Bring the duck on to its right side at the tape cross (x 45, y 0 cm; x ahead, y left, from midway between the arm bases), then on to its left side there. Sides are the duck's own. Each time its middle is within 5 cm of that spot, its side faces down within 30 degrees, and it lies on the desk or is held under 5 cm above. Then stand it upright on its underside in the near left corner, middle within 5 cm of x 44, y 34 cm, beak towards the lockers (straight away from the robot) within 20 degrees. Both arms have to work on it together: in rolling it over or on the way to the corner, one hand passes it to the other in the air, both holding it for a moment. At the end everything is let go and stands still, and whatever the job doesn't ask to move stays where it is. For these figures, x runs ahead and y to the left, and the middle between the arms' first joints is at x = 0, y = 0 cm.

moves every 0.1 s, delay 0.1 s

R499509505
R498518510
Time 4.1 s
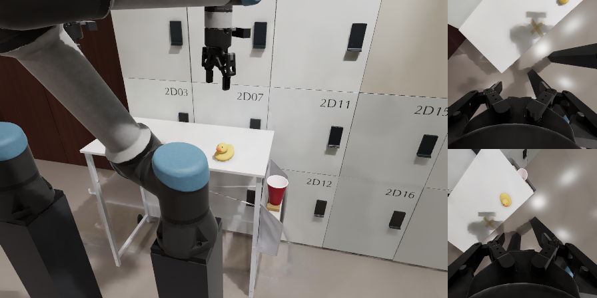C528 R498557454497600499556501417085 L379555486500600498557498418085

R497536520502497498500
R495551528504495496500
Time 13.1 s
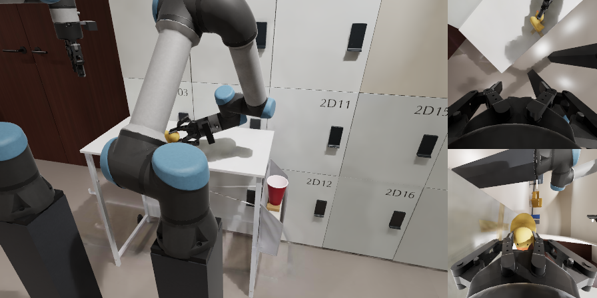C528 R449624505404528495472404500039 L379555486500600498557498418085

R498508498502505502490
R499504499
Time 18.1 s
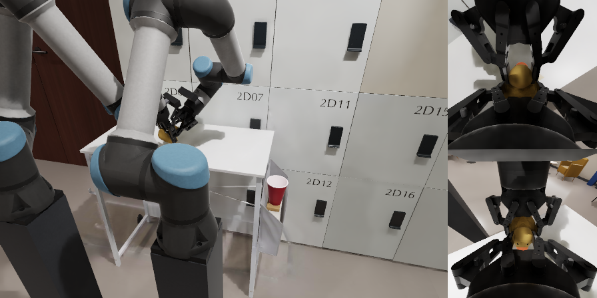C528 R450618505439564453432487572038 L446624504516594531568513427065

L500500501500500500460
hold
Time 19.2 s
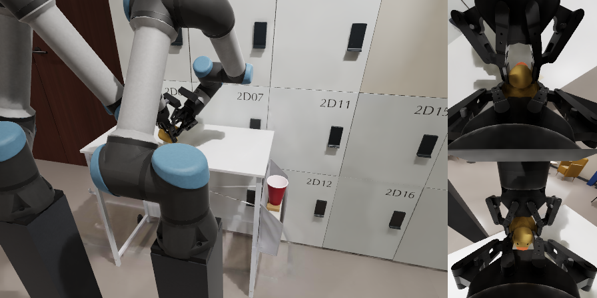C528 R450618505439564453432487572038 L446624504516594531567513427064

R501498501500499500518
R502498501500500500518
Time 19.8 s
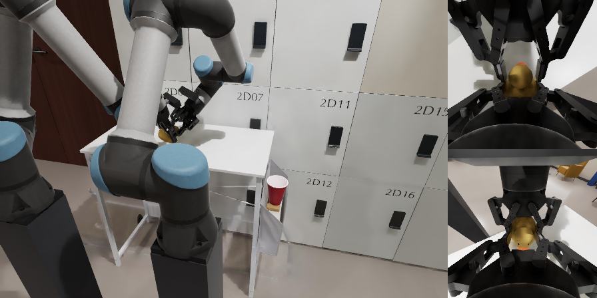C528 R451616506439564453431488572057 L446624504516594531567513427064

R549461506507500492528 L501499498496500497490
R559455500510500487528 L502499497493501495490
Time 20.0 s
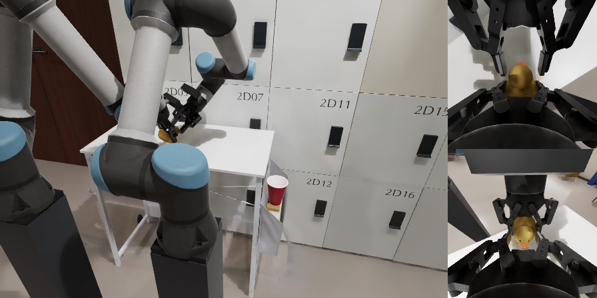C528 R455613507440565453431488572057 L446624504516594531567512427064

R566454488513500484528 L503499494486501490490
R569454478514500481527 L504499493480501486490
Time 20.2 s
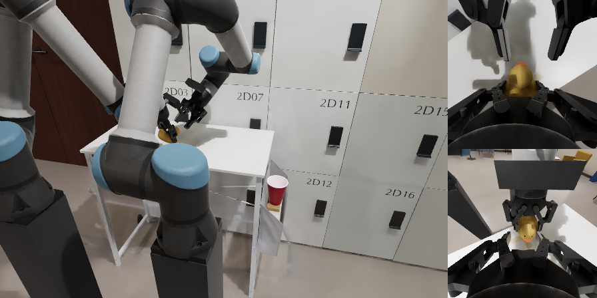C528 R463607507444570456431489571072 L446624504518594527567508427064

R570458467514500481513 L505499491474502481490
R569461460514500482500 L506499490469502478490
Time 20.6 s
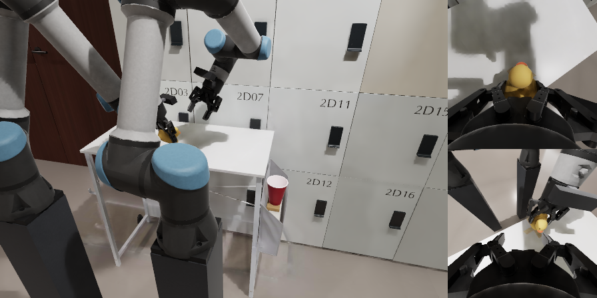C528 R479597499455582465429491570085 L447625501533594505566481427064

R560472447511500486500 L506498490464502474490
R555475448509500487500 L505498491463502473490
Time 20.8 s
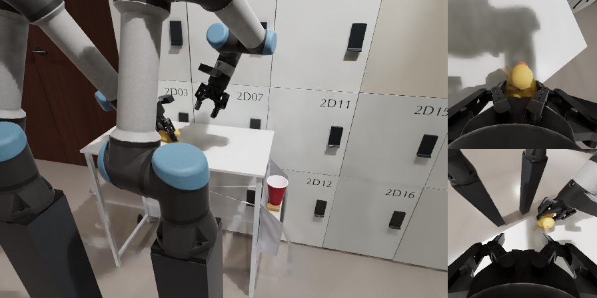C528 R487593493460587469429492569085 L448625500543590491562463431064

R546480454507500490500 L505498492463502473490
R538484460505500493500 L505498493463502473490
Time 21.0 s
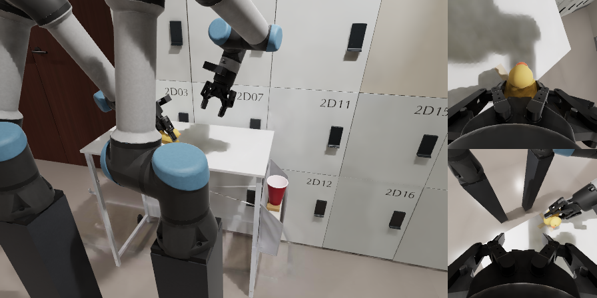C528 R493591487465589473428493569085 L449625498552582477556446437064

R529488469503500495500 L504499494463502474490
R522491477502500497500 L504499495463502474490
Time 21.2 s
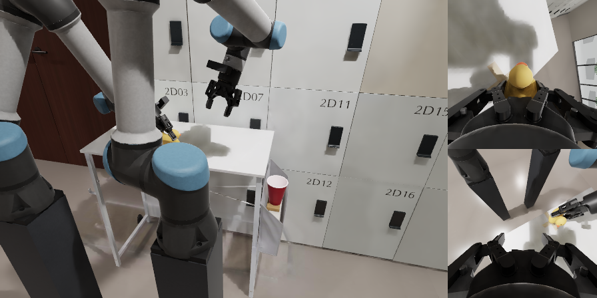C528 R498589482467591474428493569085 L449625497561571464549431446064

R514494485 L503500496465502475490
R509496491 L502500497467501477490
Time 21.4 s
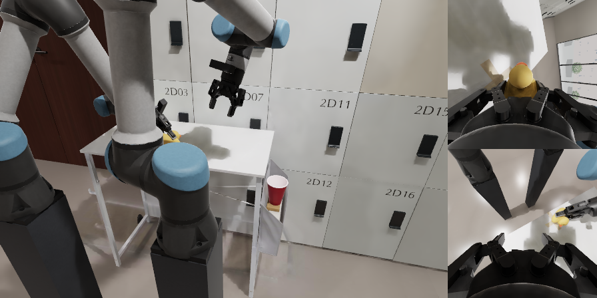C528 R500588480468591475428494569085 L450625496567558453540419457064

R505498495 L502501499472501480490
R503499497 L501502500476500483490
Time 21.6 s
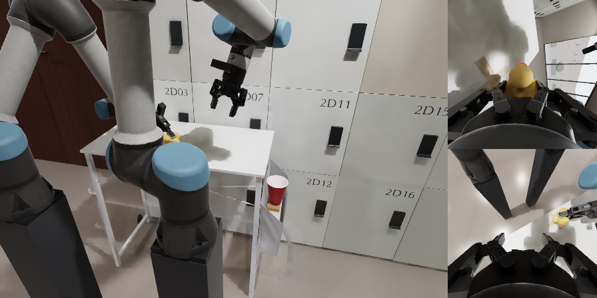C528 R501587479468591475428494569085 L450625495571544445532410469064

R502499499 L501503501482500487490
L501505501487500491490
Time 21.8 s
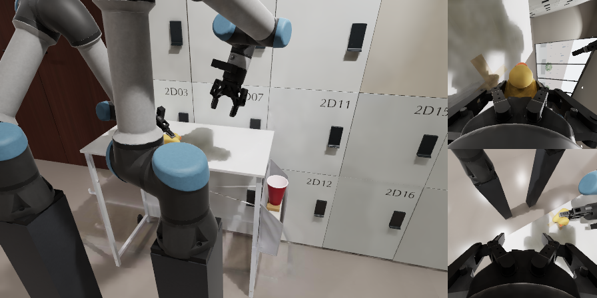C528 R501587478468592475428494569085 L450626495574534441525406478064

L501504501492500494490
L500503501495500497490
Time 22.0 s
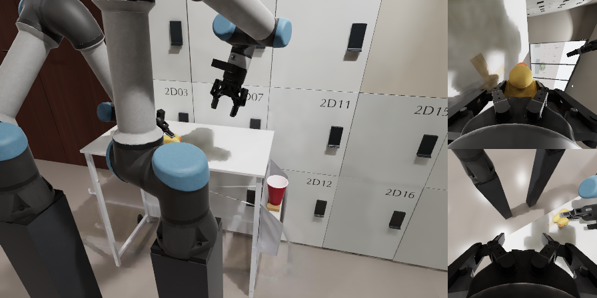C528 R501587478468592475428494569085 L450626495575528440522404482064

hold
hold
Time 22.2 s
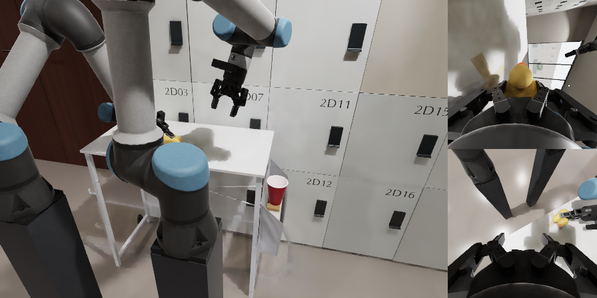C528 R501587478468592475428494569085 L450626495575526439521403484064

hold
L495495505503498501490
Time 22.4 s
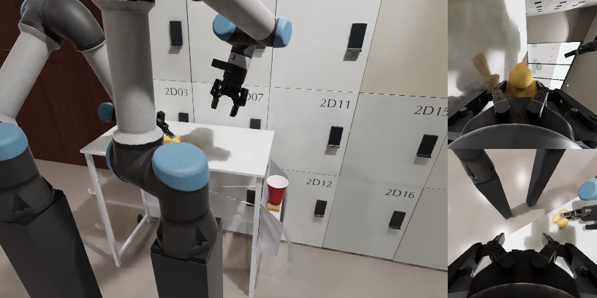C528 R501587478468592475428494569085 L450627495575526439521403485064

L490490508506496503490
L481487512512492507490
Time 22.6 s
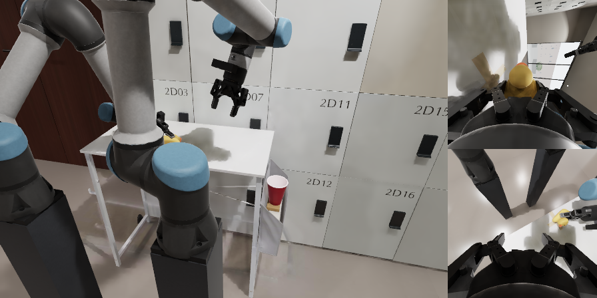C528 R501587478468592475428494569085 L450626496575527440521404484064

L474486515517488511490
L464487518522484515490
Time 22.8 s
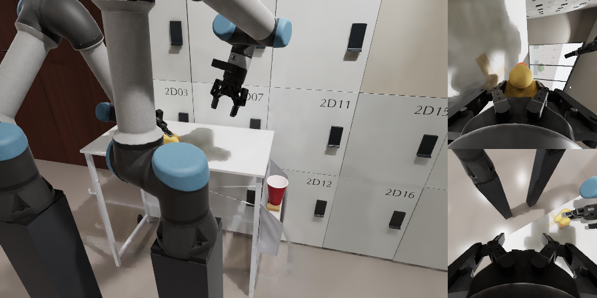C528 R501587478468592475428494569085 L447625497576532444525405480064

L455488521526480517490
L445489524529478519490
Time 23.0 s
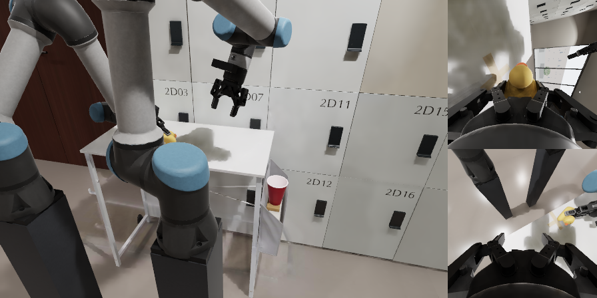C528 R501587478469592475428494569085 L443624499577542452533409473064

L437490527531477520490
L429493529531476520490
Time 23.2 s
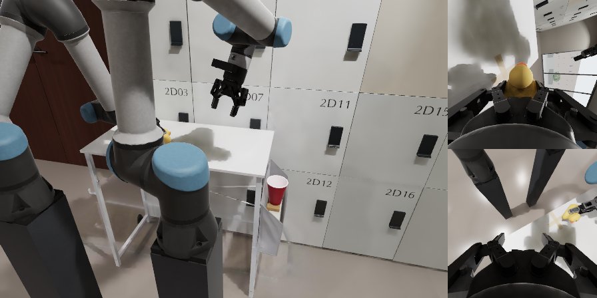C528 R501587478469592475428494569085 L436623502577553465543416466064

L423495530532476521490
L418497530532476521490
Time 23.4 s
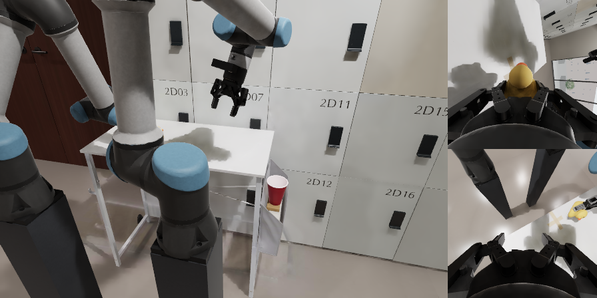C528 R501587478469592475428494569085 L428622505574564480553425460064

L415499529532476521490
L412502529532476521490
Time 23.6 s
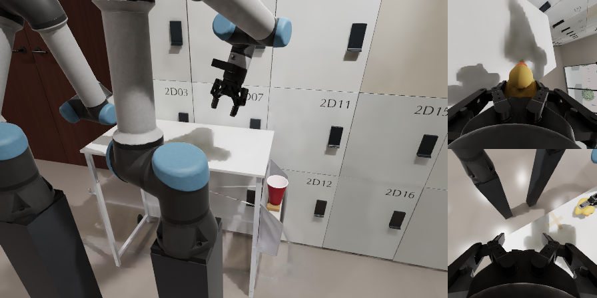C528 R501587478469592475428494569085 L418623509569572496564436456064

L411504528532476521490
L412506527532476521490
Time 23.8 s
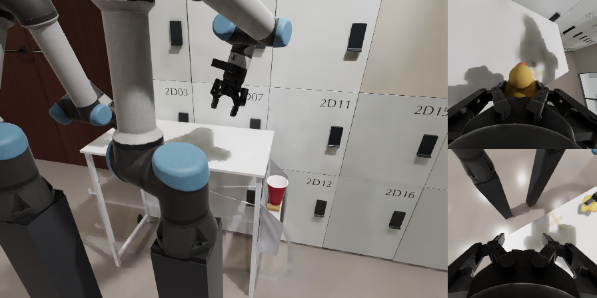C528 R501587478469592475428494569085 L407624512562577512573448455064

L413508526532476521490
L416510524532477521490
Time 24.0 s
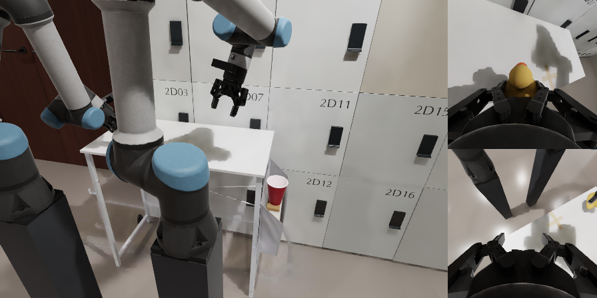C528 R501587478468592475428494569085 L397625515553580528581461457064

L419513522532477521490
L427516518530478520490
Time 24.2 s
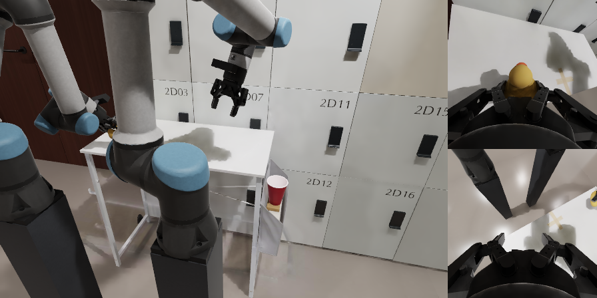C528 R501587478468592475428494569085 L387627518542579544588474461064

L434517515528479518490
L444521510522483514490
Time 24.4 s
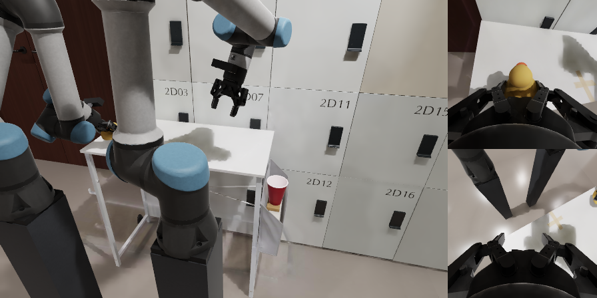C528 R501587478468592475428494569085 L378629521531576557593487466064

L452524506516488510490
L465523502510492506490
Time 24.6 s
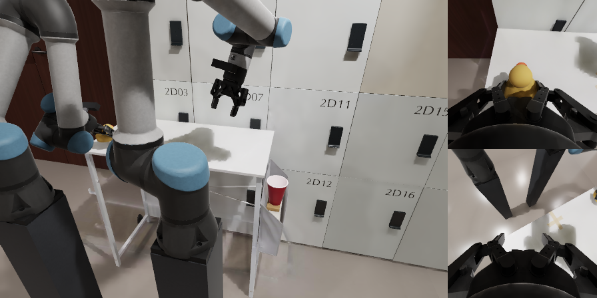C528 R501587478468592475428494569085 L372632522522572565596495472064

L475522500506496503490
L485515499503497502490
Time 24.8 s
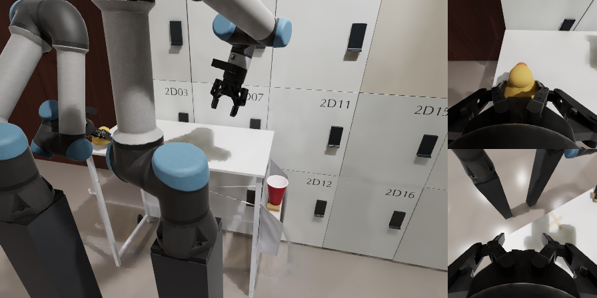C528 R501587478468592475428494569085 L368635522519571568597499475064

L491509500
L495504500
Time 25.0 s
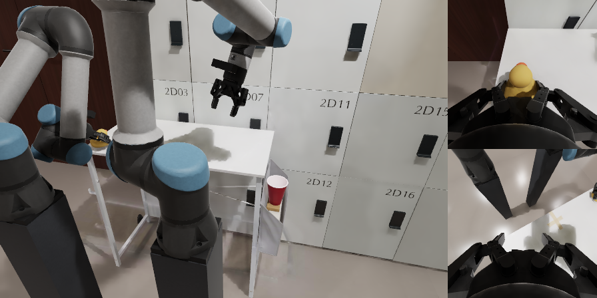C528 R501587478468592475428494569085 L366637522518570569597499475064

L497501500
L498501500
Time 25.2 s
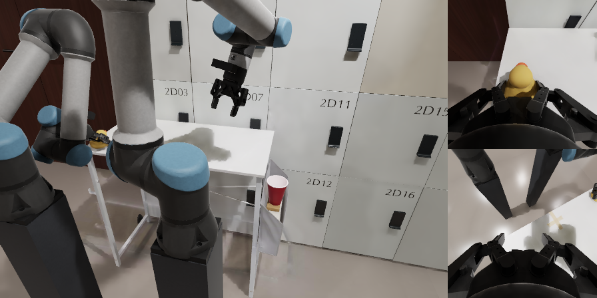C528 R501587478468592475428494569085 L366637522518570569597500476064

L498500500
hold
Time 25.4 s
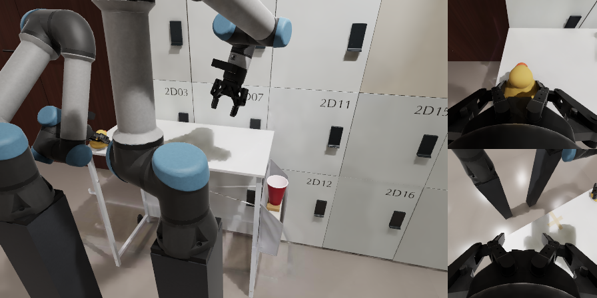C528 R501587478468592475428494569085 L366637522518570569597500476064

hold
L498501500
L498502500
L498503500
L500500500
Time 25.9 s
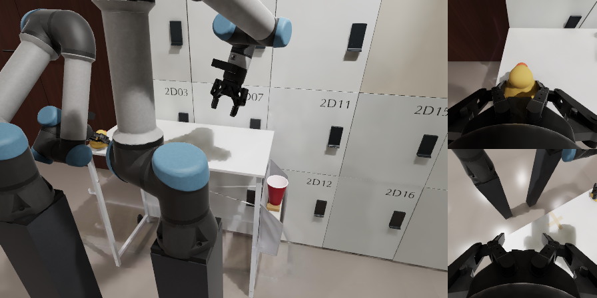C528 R501587478468592475428494569085 L366637522518570570597500476065

hold
L500499499
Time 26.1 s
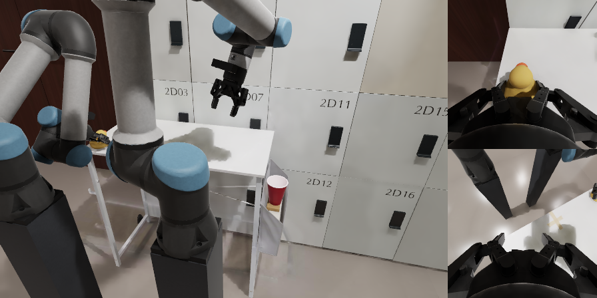C528 R501587478468592475428494569085 L366637522518570570597500476065

L500498499
L500497498
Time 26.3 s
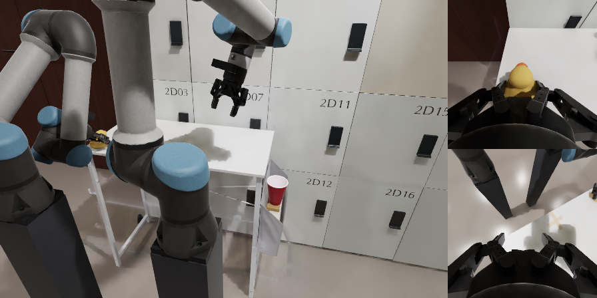C528 R501587478468592475428494569085 L366637522517570570597500476065

L500496499
L500496499
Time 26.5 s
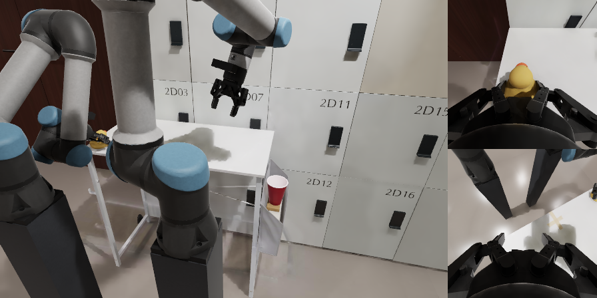C528 R501587478468592475428494569085 L366637522517570569597500476064

L500496499500500500514
L500496499501500499505
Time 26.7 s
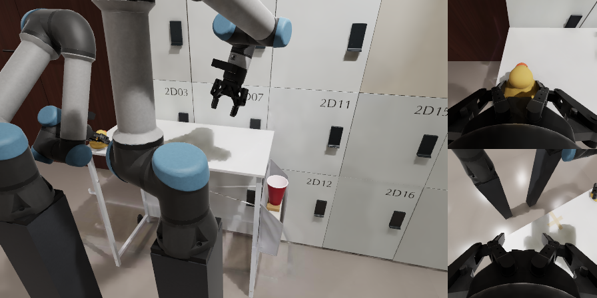C528 R501587478468592475428494569085 L366637522517570569597500476064

L500496500501500499512
L500496500501500499512
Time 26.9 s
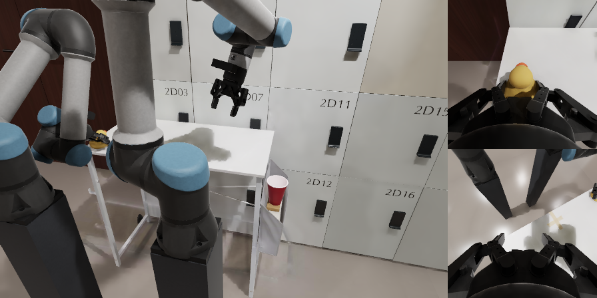C528 R501587478468592475428494569085 L366637522517570569597500476069

L500495500501500500516
L500495500500500500515
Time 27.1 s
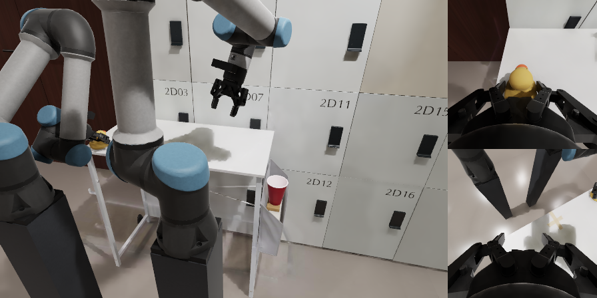C528 R501587478468592475428494569085 L366637522518570570597500476076

L500491499500500500509
L500488499500500500508
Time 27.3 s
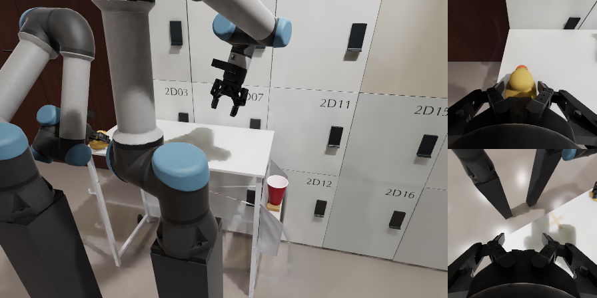C528 R501587478468592475428494569085 L366636522518570570597500476085

L499475497496500501500
L499464496492500502500
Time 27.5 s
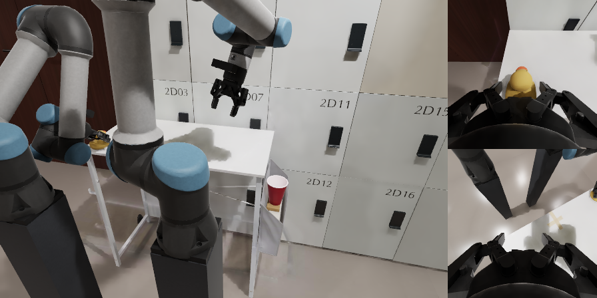C528 R501587478468592475428494569085 L366634522518570570597500476085

L499455495485500504500
L498449494480500505500
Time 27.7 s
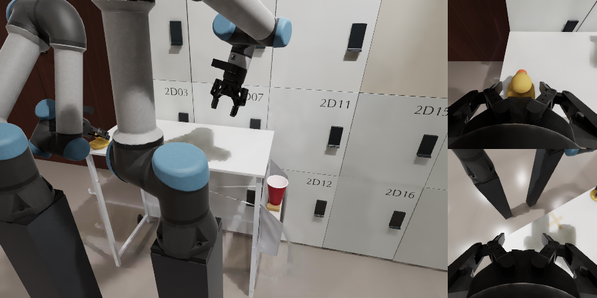C528 R501587478468592475428494569085 L366629521517572567597500476085

L498450493479500505500
L497452493479500505500
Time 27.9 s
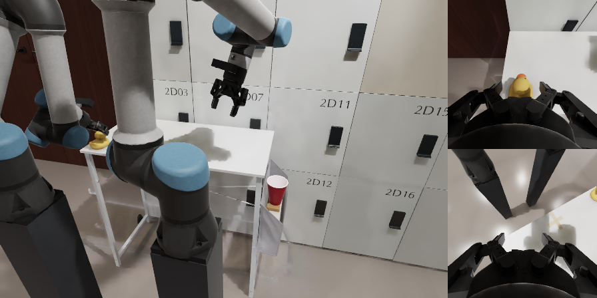C528 R501587478468592475428494569085 L366623521515578560597500476085

L498459494483500504500
L498466495488500503500
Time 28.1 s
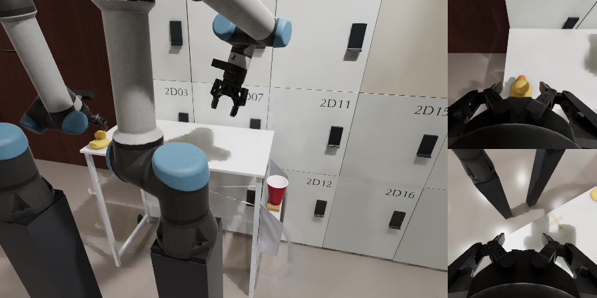C528 R501587478468592475428494569085 L365618520514583553597499476085

L499477497492500502500
L499486499496500501500
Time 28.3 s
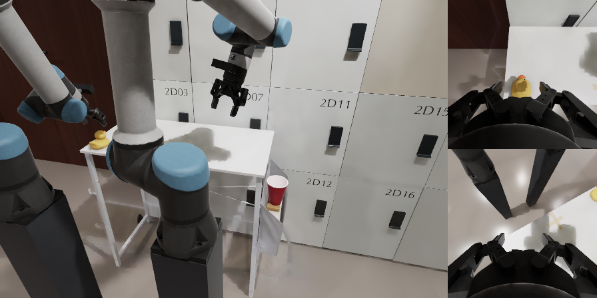C528 R501587478468592475428494569085 L365614519513586549597499476085

L500492500
L500496501
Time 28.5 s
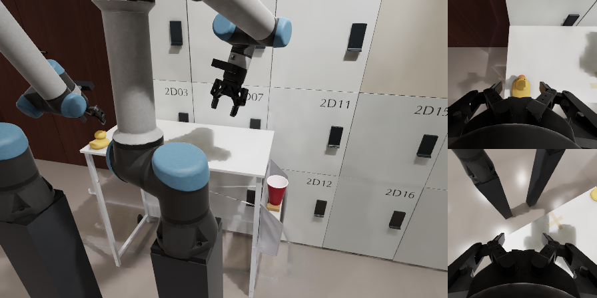C528 R501587478468592475428494569085 L365613519513587548597499476085

L500498501
hold
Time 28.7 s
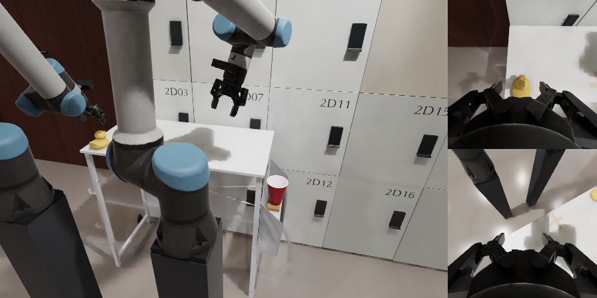C528 R501587478468592475428494569085 L365612519512587548597499476085

hold
hold
